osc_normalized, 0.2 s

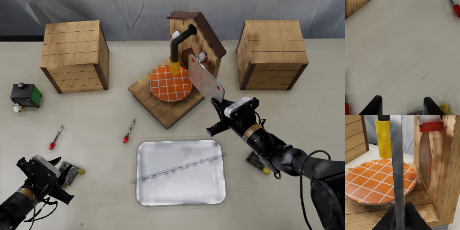R 394 -113 153, 80 55 -23, 56 -83 0, 4. L 234 315 83, 75 -28 -60, -55 -78 -32, 29. Camera 4 6 852, 45 0 -89, 0 -100 -1

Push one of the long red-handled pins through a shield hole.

[-0.003, -0.001, 0.003, 0.000, 0.000, 0.000, 1.00, -0.061, 0.030, -0.061, -0.160, 0.043, 0.131, 0.38]
